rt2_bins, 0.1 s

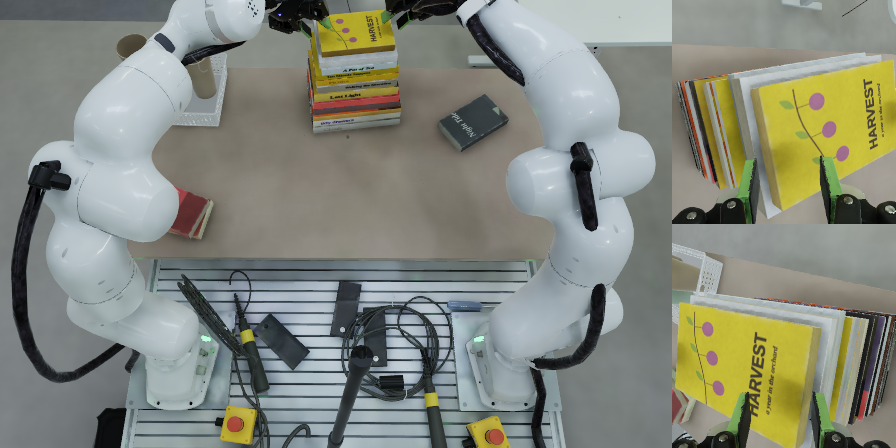R 667 -113 314, 14 57 -81, 25 -81 -53, 46. L 641 61 317, 29 -51 -81, -2 -85 53, 45. Camera -215 16 1171, 40 0 -92, 0 -100 0

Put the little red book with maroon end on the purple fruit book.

0 122 135 132 128 128 124 120 122 136 132 128 129 125 121
